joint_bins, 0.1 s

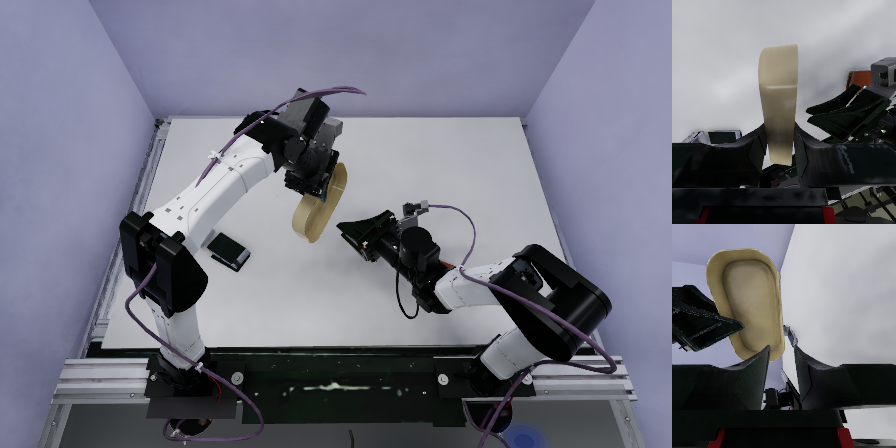R joints 39 92 24 59 0 80, 298 -14 125, 76 62 -17, -2 -24 -97, 35. L joints -33 109 109 -62 4 -9, 351 53 193, 35 -31 -88, -45 -88 14, 35. Camera -111 11 849, 50 0 -86, 0 -100 0

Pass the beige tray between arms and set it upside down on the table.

120 116 131 105 117 112 125 124 126 123 136 123 138 61
